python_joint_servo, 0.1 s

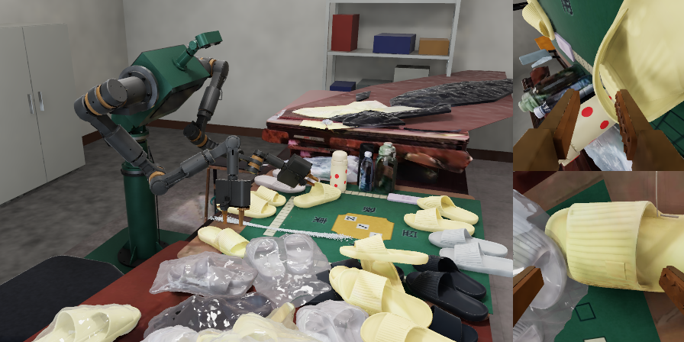R joints 164 -115 63 81 -27 -120 -44, 401 -269 104, 11 -29 -95, -91 36 -21, 72. L joints -131 -131 104 -78 96 49 42, 569 248 88, 78 39 -49, -58 12 -81, 22. Camera 1007 -1675 853, -32 88 -34, 94 35 0
right.servo_j([2.866, -2.000, 1.095, 1.419, -0.469, -2.093, -0.768])
right.gripper.move(0.072)
left.servo_j([-2.285, -2.279, 1.807, -1.354, 1.671, 0.849, 0.734])
left.gripper.move(0.022)

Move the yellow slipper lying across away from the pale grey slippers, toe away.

left.servo_j([-2.328, -2.257, 1.780, -1.315, 1.655, 0.843, 0.713])
left.gripper.move(0.021)
